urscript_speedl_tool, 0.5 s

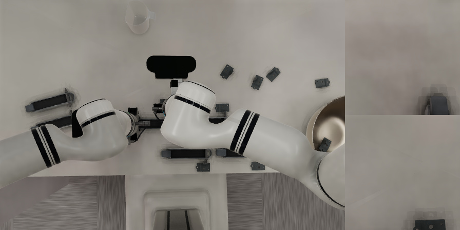R -7 663 39, -11 99 6, 99 10 3, 13. L -102 700 -6, 3 100 0, -1 0 100, 30. Camera 720, 0 100 3, 100 0 0

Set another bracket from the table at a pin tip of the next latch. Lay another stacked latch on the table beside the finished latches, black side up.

speedl(in_tool([-0.016, 0.004, 0.044, 0.00, 0.00, 0.00]), a=5) # right
rq_move(227) # right
speedl(in_tool([0.000, 0.000, 0.000, 0.00, 0.00, 0.00]), a=5) # left
rq_move(255) # left
